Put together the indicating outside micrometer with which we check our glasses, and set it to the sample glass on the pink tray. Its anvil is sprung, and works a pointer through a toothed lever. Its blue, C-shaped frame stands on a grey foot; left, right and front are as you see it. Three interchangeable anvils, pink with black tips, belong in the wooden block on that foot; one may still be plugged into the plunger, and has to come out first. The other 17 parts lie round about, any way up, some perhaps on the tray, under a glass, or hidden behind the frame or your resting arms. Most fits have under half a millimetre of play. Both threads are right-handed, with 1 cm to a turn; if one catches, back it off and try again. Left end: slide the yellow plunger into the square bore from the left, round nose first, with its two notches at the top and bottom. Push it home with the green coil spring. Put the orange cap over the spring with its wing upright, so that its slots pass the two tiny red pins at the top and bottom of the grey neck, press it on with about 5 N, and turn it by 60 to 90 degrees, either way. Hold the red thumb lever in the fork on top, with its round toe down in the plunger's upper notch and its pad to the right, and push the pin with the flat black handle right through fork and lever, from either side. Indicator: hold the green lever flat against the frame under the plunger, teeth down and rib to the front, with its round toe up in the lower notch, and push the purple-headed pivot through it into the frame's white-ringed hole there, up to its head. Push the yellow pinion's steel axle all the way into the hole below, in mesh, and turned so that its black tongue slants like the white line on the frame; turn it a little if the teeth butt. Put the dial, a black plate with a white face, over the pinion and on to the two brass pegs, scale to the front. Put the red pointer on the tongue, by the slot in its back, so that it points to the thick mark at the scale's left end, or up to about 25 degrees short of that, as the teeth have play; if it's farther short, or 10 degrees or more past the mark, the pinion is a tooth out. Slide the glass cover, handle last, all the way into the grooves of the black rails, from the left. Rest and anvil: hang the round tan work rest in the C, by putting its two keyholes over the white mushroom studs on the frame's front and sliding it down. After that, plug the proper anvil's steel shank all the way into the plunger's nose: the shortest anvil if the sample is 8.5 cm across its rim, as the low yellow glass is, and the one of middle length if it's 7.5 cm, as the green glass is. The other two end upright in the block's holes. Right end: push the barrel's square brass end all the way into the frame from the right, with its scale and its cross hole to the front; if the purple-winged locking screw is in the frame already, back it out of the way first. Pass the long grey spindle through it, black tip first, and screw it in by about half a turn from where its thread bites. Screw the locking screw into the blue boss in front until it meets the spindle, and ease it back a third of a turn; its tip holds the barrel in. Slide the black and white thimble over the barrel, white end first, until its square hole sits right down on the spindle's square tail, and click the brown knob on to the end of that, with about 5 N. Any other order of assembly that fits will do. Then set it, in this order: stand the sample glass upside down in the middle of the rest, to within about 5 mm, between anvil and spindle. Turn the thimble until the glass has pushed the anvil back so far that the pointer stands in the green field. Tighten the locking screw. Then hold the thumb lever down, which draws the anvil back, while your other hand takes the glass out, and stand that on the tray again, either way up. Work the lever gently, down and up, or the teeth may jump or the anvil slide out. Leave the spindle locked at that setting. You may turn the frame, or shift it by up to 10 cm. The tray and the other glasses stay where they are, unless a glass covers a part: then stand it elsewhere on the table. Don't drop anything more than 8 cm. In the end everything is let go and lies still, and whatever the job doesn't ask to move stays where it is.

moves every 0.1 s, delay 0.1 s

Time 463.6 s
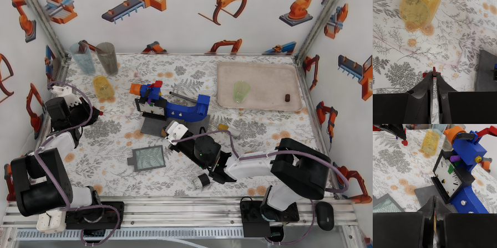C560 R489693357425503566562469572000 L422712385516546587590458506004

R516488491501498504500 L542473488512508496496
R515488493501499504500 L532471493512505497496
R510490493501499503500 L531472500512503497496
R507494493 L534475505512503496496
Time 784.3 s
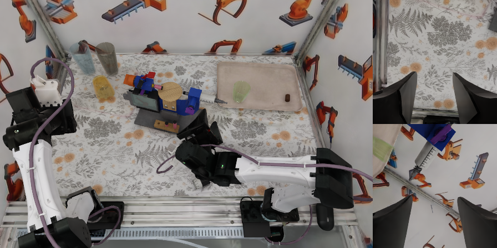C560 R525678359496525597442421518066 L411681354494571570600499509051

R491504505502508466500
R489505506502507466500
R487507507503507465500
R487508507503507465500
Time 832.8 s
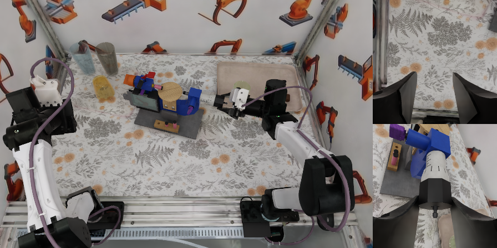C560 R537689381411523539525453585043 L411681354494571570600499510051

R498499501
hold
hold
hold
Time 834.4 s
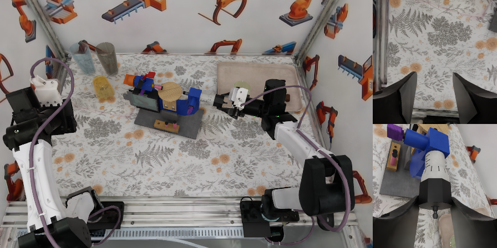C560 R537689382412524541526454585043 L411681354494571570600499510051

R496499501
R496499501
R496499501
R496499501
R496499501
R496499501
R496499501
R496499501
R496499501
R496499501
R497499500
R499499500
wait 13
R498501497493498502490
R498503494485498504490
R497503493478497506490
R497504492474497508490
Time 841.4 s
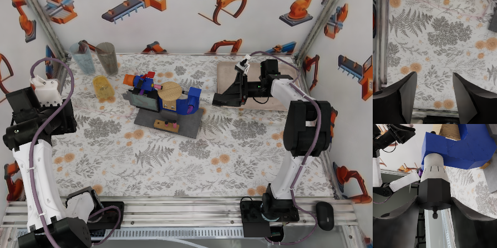C560 R536689382401512503513595529050 L411681354494571570600499510051

R503499499
R506499499497501501500
R506499499497501501500
R506500498496501501500
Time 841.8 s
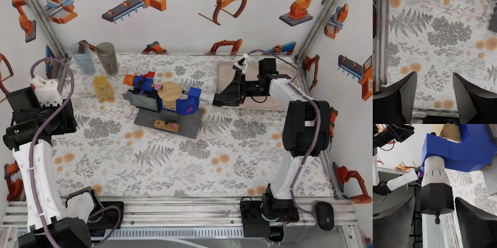C560 R534689382401513502513594532059 L411681354494571570600499510051

R506502497495501501500
R504502497496501501500
R504502498497501501500
R504501499
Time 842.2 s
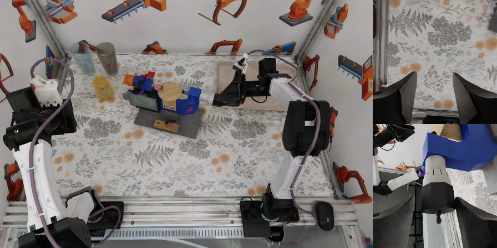C560 R535689382401513502513594531059 L411681354494571570600499510051

R503501499
R501501498
R500501498
R500501498
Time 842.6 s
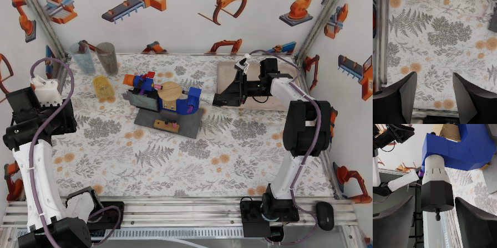C560 R536689382401513503513595530059 L411681354494571570600499510051

R500501498
hold
hold
hold
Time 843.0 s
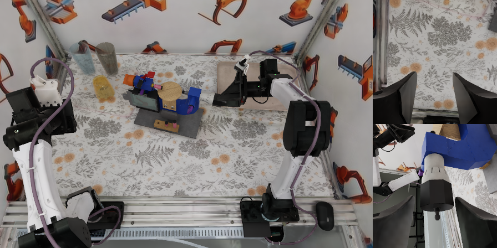C560 R536689382401512502512595529059 L411681354494571570600499510051

hold
hold
R501501497499499500500
R503501493
R507500493
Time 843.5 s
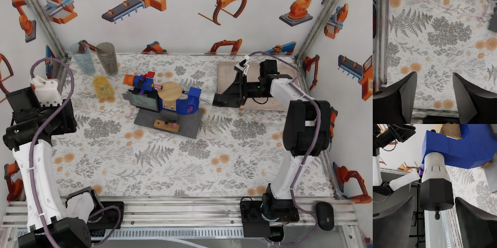C560 R536690380401512501512596527059 L411681354494571570600499510051

R509494495
R512490497
R512490496
R513489494502498500500
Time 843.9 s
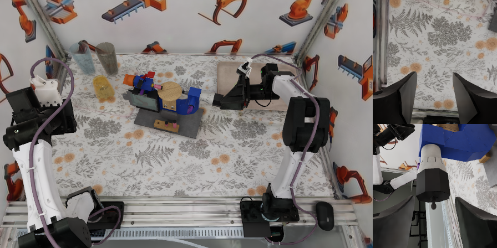C560 R539690380401512502512596527059 L411681354494571570600499510051

R514489492
R513490498501499500500
R511492502501500500500
R510498509503502497500
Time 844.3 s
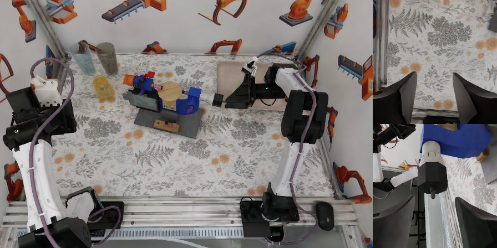C560 R543690381401511502511595528059 L411681354494571570600499510051

R510504514505503494500
R514507514507506491517
R518507511508508488517
R522503509510510485511
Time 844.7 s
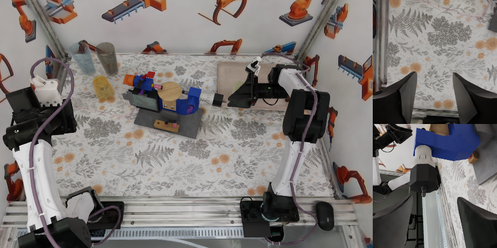C560 R547693384401513507514595527070 L411681354494571570600499510051

R523500512512511484500
R523502514512511484500
R523505515511512484500
R524507516511512484500
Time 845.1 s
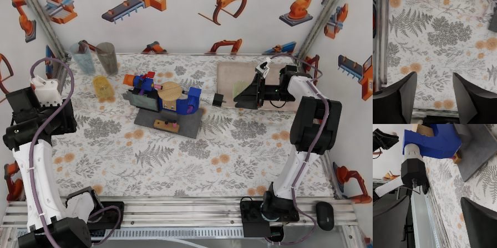C560 R553695385404522518527591531076 L411681354494571570600499510051

R525506516511513484500
R525504517512513484500
R526503517513513483500
R526502518513513483500
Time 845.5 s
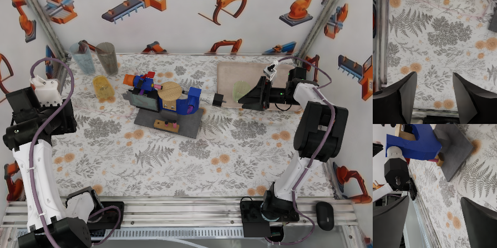C560 R560700387409531529539587530076 L411681354494571570600499510051

R527502519513513483500
R527502519513514483500
R528502520513514483500
R529501520514515483500
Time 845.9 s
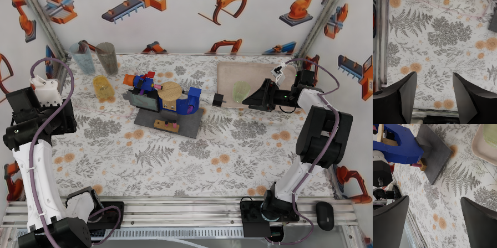C560 R566704389417538540552580530076 L411681354494571570600499510051

R530499522514515483500
R531498522514515483500
R532497523515515482500
R532496523515515482500
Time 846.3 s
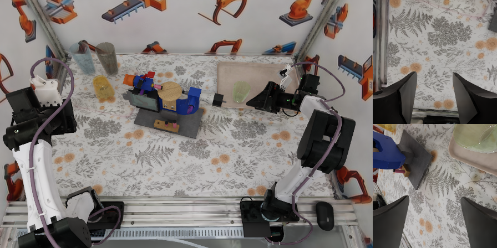C560 R573708391426544551563572528076 L411681354494571570600499510051

R533496523515516482500
R534494524515516482500
R535493524515516482500
R536491525516516482500
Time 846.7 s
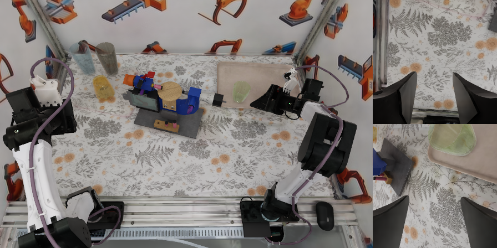C560 R579713393437548561573563525076 L411681354494571570600499510051

R536490525516517482500
R537489525517517481500
R537488526517517481500
R539486526517517481500
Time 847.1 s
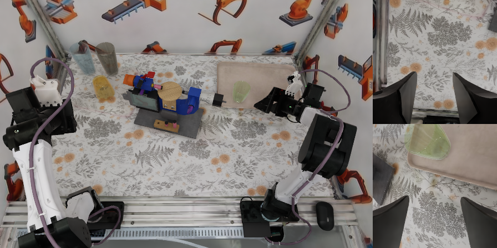C560 R586717396450551570582554520076 L411681354494571570600499510051

R540484527518518481500
R540484526518518481500
R540484526518518481500
R541483526517518482500
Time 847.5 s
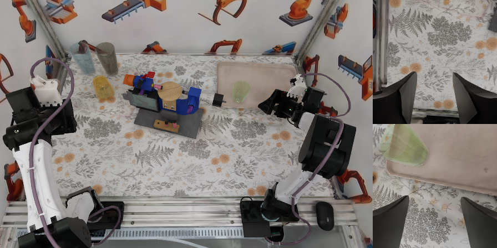C560 R593721398464551578590542514076 L411681354494571570600499510051

R542483526517519482500
R542486525517519482500
R542490524516519483500
R542491523516519483500
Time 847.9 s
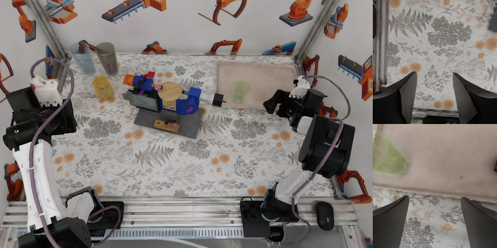C560 R601723402481548586596529505076 L411681354494571570600499510051

R542488523516519483500
R543485522517519482500
R543483522517519482500
R543483521517519481500
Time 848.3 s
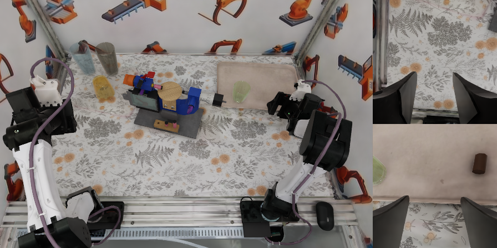C560 R606727404493544589598521497076 L411681354494571570600499510051

R541482520517519481500
R535478517516516484500
R530478515514514486500
R525478514513511487500
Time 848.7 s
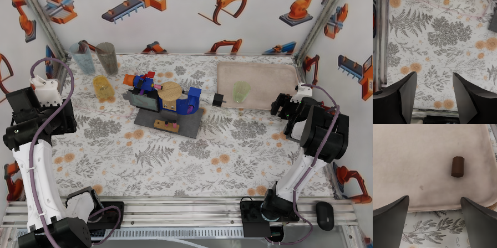C560 R613730406507540591598512487076 L411681354494571570600499510051

R522482513511510488500
R520484512510510489500
R519484511510509490500
R519484511510509491500
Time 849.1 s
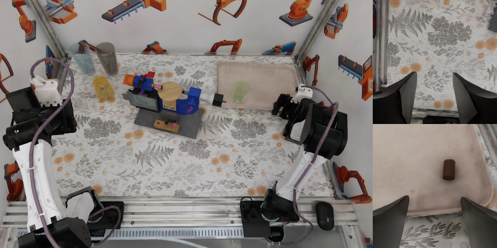C560 R617732408513537592598508483076 L411681354494571570600499510051

R519486510509509491500
R516486509508509492500
R515486508507508493500
R514485507506508493500
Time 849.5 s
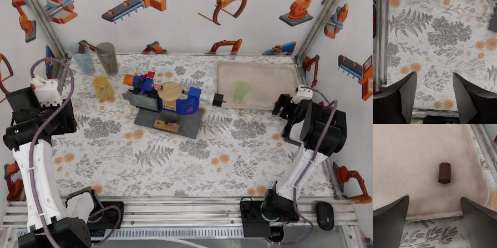C560 R618732409515534593598506482076 L411681354494571570600499510051

R514486506506508494500
R513485507506507494500
R513486506506507494500
R511486506505506495500
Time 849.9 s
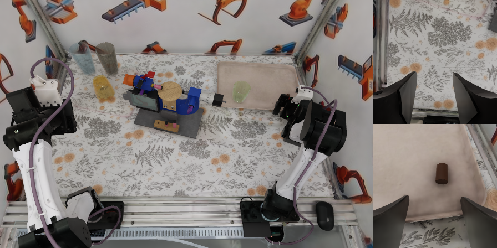C560 R619732409518533593598505480076 L411681354494571570600499510051

R509486506505505495500
R505487506505503496500
R502488506504501498500
R500492505
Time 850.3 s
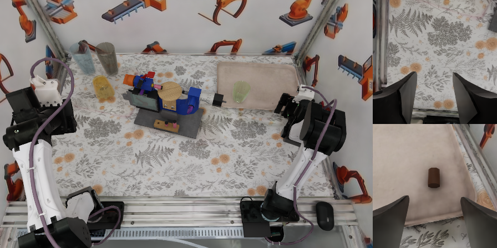C560 R622730409524530592597502475076 L411681354494571570600499510051

R500495503
R499495503
R499496503
R499496502
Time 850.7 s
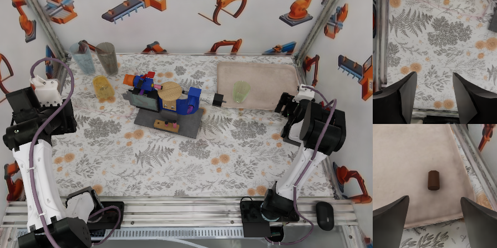C560 R622730410524529593597502475076 L411681354494571570600499510051

R499497502
R499498501
hold
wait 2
R501502506501500500460
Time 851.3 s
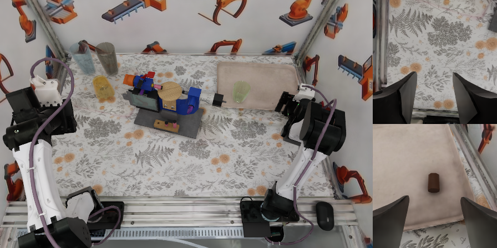C560 R622729410524528593597502475076 L411681354494571570600499510051

R503505511501501500460
R504511514500501500476
R502518511
R501521507
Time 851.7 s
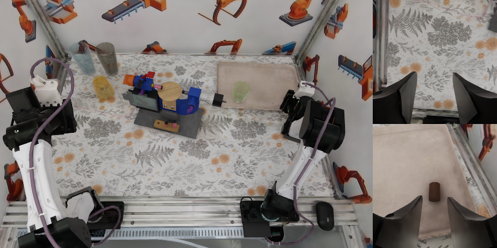C560 R622728414523526594597501475036 L411681354494571570600499510051

R501517504498501501500
R503512504
R504511504
R504512505
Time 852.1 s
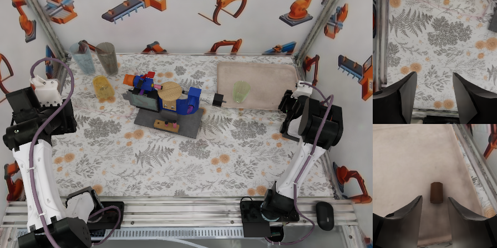C560 R622731417523527594597501476036 L411681354494571570600499510051

R504515505
R503515504
R503512502
R502510500
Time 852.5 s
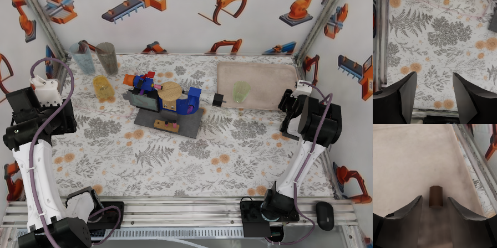C560 R623733418523527593597501476036 L411681354494571570600499510051

R502508499
R502508499
R502509499
R502509499
R502508498
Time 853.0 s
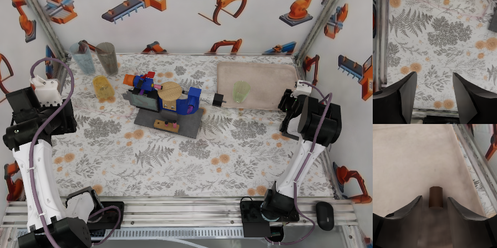C560 R623734419523527593597501476036 L411681354494571570600499510052

R501504498
R501503499
R500503499
R500503499
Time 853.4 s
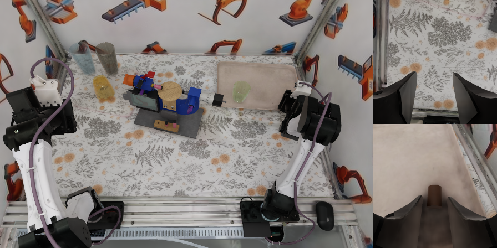C560 R624735419524527593597501475036 L411681354494571570600499510052

R499503499
R499503499
R499503499
R500503499
R499503499
R500502499
R499502499
R499502499499499501464
R500502499499499501464
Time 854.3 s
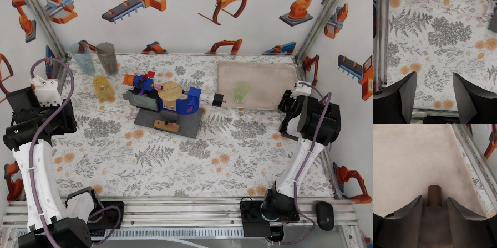C560 R624735419524527593597501475027 L411681354494571570600499510052

R499502499499499501482
R499502499499499500482
R499502499499499500482
R500502499
R500502499
R500502499
R500502499
R500502499
R499502499
R499502499
R499502499
R499502499
R499502499
R498502499
R499502499
R499502499
R498500497497500501490
R497499496495499502490
R489486495496494500490
R482474493498489499490
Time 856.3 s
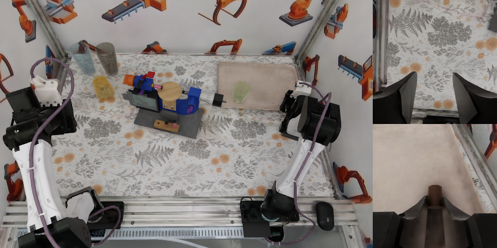C560 R623735418523529593597501476020 L411681354494571570600499510052

R472464489502482496490
R467454486506478494490
R463451485509476492490
R462453483510475492490
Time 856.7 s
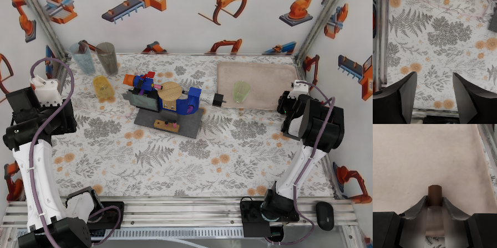C560 R614731414507533594600502492020 L411681354494571570600499510052

R473463488509482493490
R473467487508482493490
R471467484508481493490
R477469487508485494490
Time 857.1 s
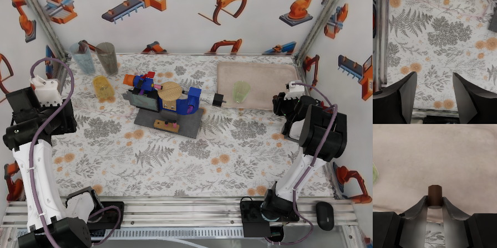C560 R603725408486531594599499515020 L411681354494571570600499510052

R474465486509483493490
R471466484509481493490
R476471485508484494490
R474469484508483494490
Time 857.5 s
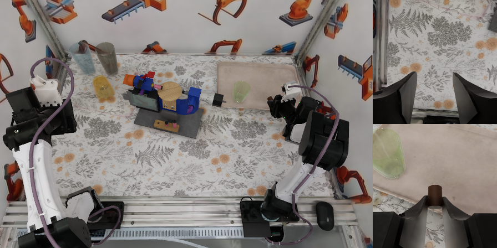C560 R597719404472528592595496530020 L411681354494571570600499510052

R470470482508481494490
R475475484507484494490
R472473482507482494490
R467474480507480494490
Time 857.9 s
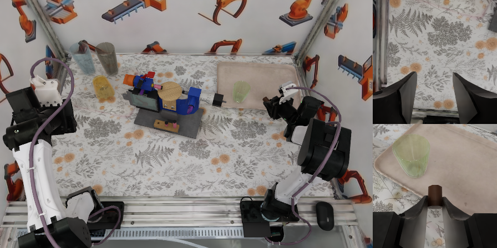C560 R590714400459526587589493545020 L411681354494571570600499510052

R472477483506484495490
R468475482507482494490
R466476479506480494490
R473479483506484495490
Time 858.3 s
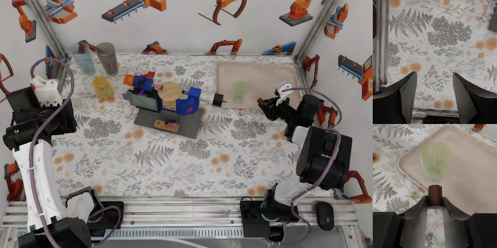C560 R581710394443527578579490561020 L411681354494571570600499510052

R471475482507482495490
R469472481508480495490
R474473486508483495490
R472468486510481495490
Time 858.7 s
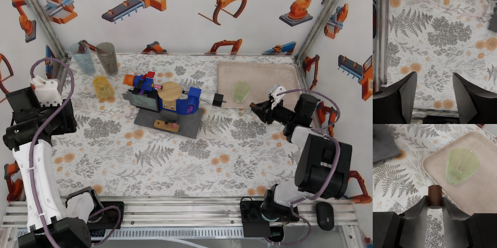C560 R573707389433527569569489572020 L411681354494571570600499510052

R470468483510480495490
R475472486509484495490
R470465485510481495490
R466461484511478494490
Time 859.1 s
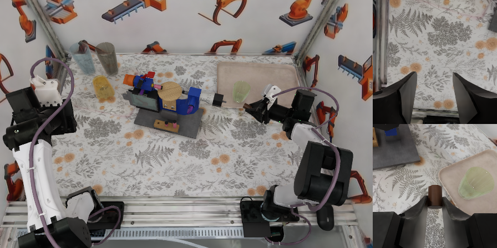C560 R565702385423527557555484582020 L411681354494571570600499510052

R458455481513474494490
R455454477513473494490
R468467479510480496490
R483479484507488498490
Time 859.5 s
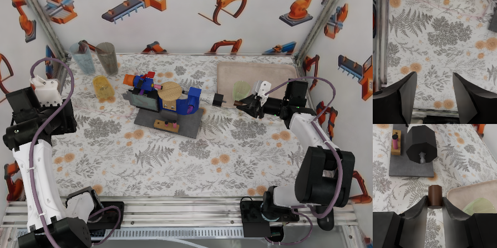C560 R554692381412528540533475591020 L411681354494571570600499510052

R494488489505495499490
R497488494505497499490
R497486496506498500490
R497485498506498500490
